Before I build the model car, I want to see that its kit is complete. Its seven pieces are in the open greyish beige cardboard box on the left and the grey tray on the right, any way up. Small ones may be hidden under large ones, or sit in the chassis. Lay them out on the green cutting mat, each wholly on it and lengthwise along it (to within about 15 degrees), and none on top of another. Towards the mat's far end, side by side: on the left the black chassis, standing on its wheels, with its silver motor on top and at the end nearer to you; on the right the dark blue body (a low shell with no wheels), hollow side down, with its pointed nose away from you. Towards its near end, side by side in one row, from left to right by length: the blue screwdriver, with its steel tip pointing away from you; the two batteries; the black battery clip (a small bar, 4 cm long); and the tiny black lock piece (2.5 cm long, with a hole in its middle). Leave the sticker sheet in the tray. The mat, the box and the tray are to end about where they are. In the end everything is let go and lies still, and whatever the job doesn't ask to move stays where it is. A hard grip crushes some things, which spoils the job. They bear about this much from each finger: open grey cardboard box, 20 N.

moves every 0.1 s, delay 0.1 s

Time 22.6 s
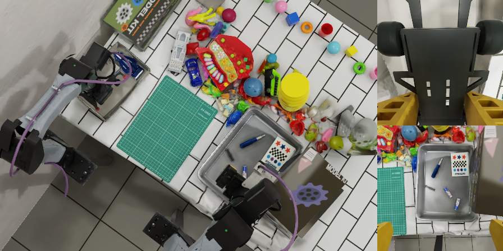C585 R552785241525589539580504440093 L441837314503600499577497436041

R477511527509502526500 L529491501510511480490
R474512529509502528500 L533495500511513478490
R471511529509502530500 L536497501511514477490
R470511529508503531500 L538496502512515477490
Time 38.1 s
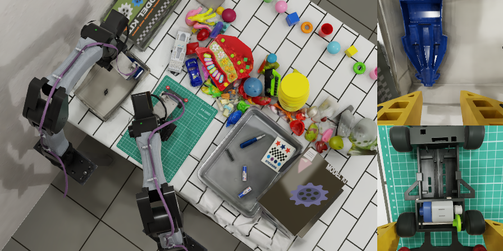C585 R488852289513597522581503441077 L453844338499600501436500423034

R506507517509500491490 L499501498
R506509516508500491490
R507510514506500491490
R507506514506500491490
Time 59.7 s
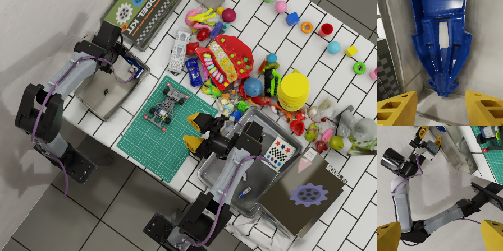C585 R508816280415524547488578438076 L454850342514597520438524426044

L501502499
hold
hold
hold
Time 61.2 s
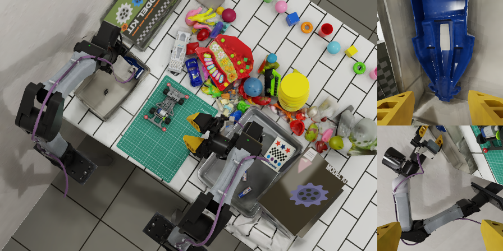C585 R508816280415524547488578438076 L455852343516597520437526426050

L500517501498499503500
L499515500497500503500
L499515498497500503500
L499516497496500504500
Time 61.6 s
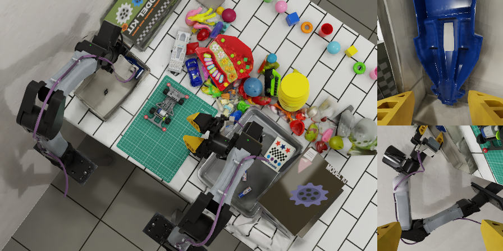C585 R508816280415524547488578438076 L456853343516596521437526427050

L499517497495500504500
L499519497494500505500
L499517498495500505500
L500514499495500505500
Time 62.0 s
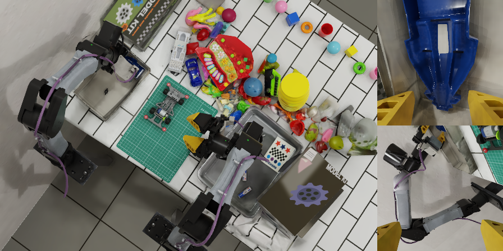C585 R508816280415524547488578438076 L455855343515597518437524426050

L500510501497500504500
L500508502498500504500
L499508501498499504500
L500508501498499504500
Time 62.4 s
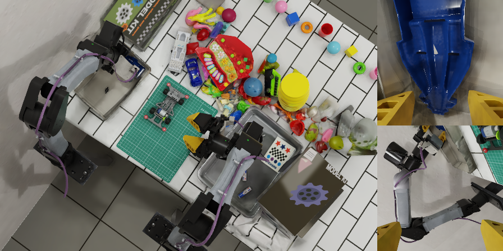C585 R508816280415524547488578438076 L455856343515597518437523426050

L499508501498499504500
L498508500498499504500
L498506498498500503500
L499503498
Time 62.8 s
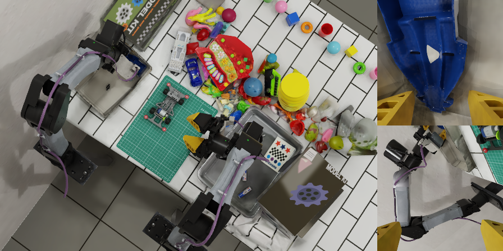C585 R508816280415524547488578438076 L455858344513598517437521425050

L499503498
L499503497
L500502497
L500502497
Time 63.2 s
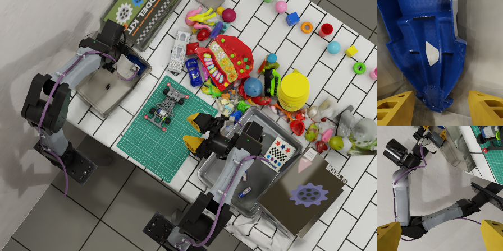C585 R508816280415524547488578438076 L455858344512598517437521425050

L500502498
L500502498
L500502498
L499502498
L499502498
L498502498
L496502498
L495502496
L494501495
L493502493
L492502491
L491502490
L489502488
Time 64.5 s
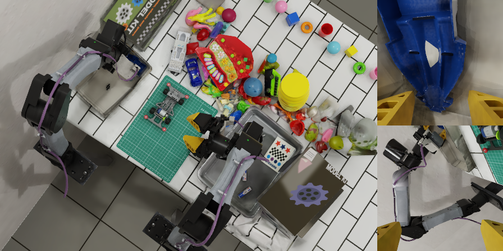C585 R508816280415524547488578438076 L455858344512598517437521426050

L488502487
L487502485
L487502484
L487502483497500501500
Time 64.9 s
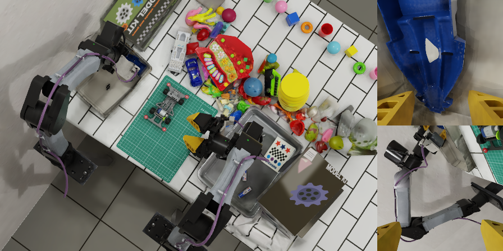C585 R508816280415524547488578438076 L455858344513597519437523426050

L487503484496500502500
L488503484496500502500
L489503485496500502500
L489502485496500502500
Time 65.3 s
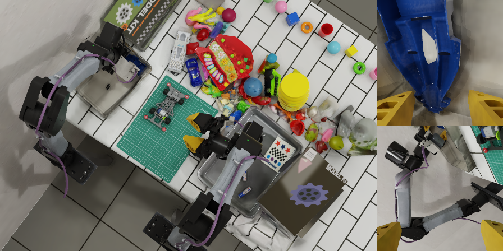C585 R508816280415524547488578438076 L455857343514597519437524426050

L488502485496500502500
L489502486496500502500
L491502490496500502500
L492502492497500501500
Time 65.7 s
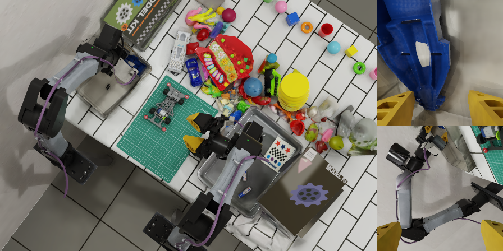C585 R508816280415524547488578438076 L454857342513597519437523426050

L493502492497500501500
L494502493497500501500
L497502496
L498502497
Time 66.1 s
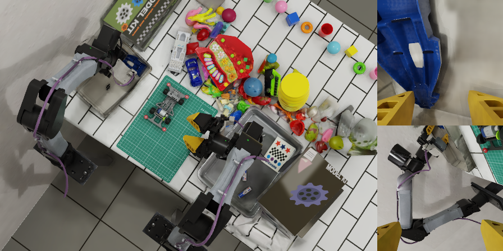C585 R508816280415524547488578438076 L453858340513598518437522426050

L498502497
L498501497
L499501498
L499501498
L499501498
L499501498
L499501498
L500501498
L500501498
L500501498
L500501498
L500501498
L500499499
L500497499
L500494500
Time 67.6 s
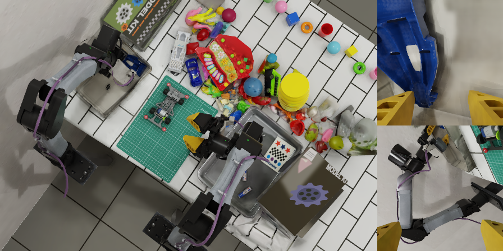C585 R508816280415524547488578438076 L452858340512598517437521426050

L501490501
L504490506502500498500
L509489514505500497500
L513489520507500495500
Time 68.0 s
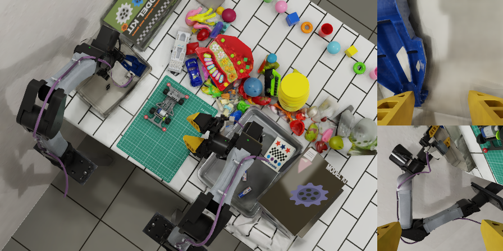C585 R508816280415524547488578438076 L451858338510599513436516425050

L514489523508500495500
L515489525508500494500
L517489528509500494500
L519489531510500493500
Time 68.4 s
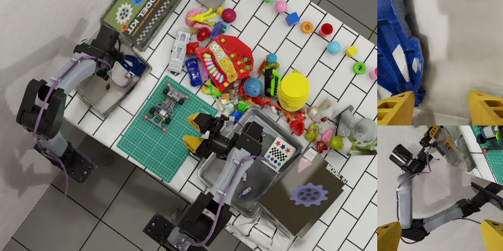C585 R508816280415524547488578438076 L450858337510599512436515424050

L520491531511500493500
L519492531511500493500
L519492531511500493500
L519493531511500493500
L519493531511500493500
L519493531511500493500
L520493531511500493500
L520493531511500493500
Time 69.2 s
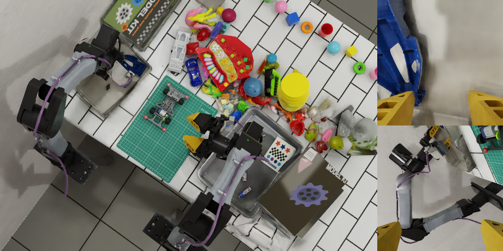C585 R508816280415524547488578438076 L450858337509599511436514424050

L518493529511500493500
L516494524510501493500
L514494520509501494500
L514494520509501494500
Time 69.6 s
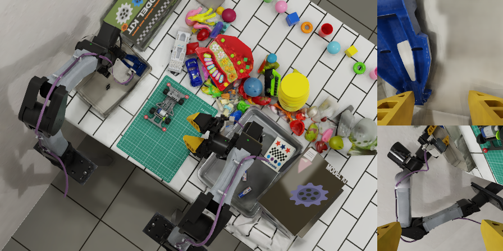C585 R508816280415524547488578438076 L451858339510599512436515424050

L513494519509500494500
L512494519509500494500
L512494519509500494500
L512494518509500494500
L512494517508500495500
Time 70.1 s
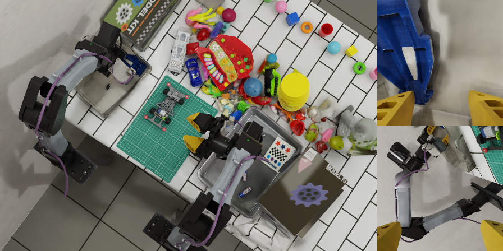C585 R508816280415524547488578438076 L452858340511599513437517424050

L511494516508500495500
L508495513506500496500
L505495510505500497500
L502496504
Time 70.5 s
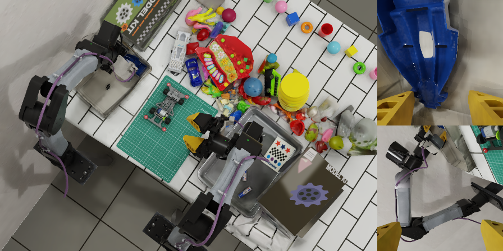C585 R508816280415524547488578438076 L454857344515597519437524426050

L499497499
L498499496
L497499496
L497499496
L497499496
L498499497
L498499497
L498499498
L498499498
L499499497
L499499498
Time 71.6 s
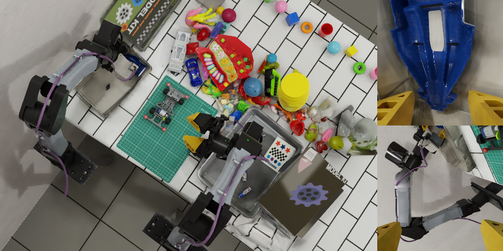C585 R508816280415524547488578438076 L455857345516597521438526426050

L499498498
L499498499
hold
L499498500
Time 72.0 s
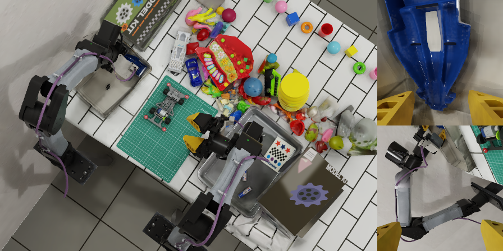C585 R508816280415524547488578438076 L455857345516597520437525426050

L499498501
L500498501
L501499501
L502500501
L502501501
L502502501500500501500
L501504501
L501504501499500502500
L501505501
L501505500498500503500
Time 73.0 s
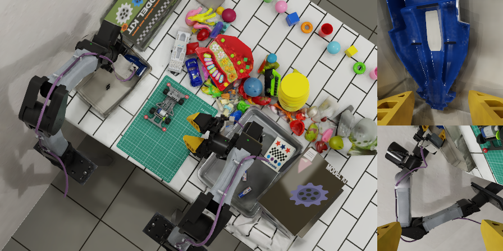C585 R508816280415524547488578438076 L455857345516597520437525426050

L501505501497500503500
L501505500496500505500
L501506501495500506500
L500508499494499507500
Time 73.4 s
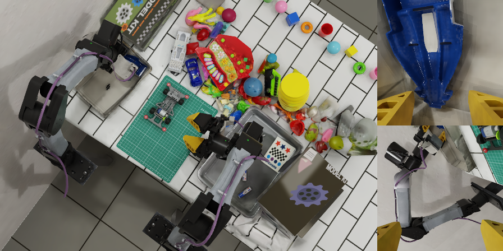C585 R508816280415524547488578438076 L454856344514597518437523426050

L499512497492498508500
L497513494490497509500
L498513494490497509500
L498512493490495509500
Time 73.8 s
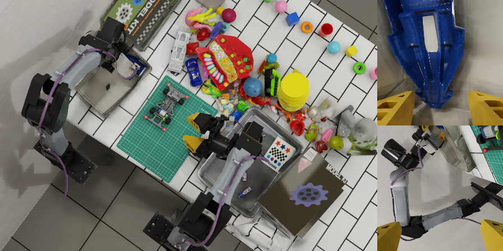C585 R508816280415524547488578438076 L455856343510599513437516424050

L497511491490494509500
L497511490490493509500
L497511490490492509500
L497511491491492508500
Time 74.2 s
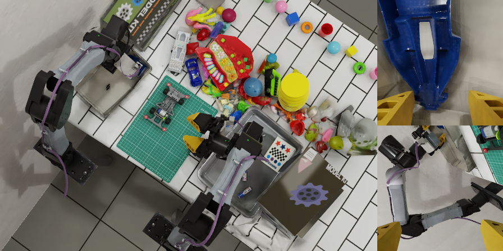C585 R508816280415524547488578438076 L455856342505600506441508420050

L497510492493492507500
L497510494494494506500
L498510496496497505500
L499510498497499505500
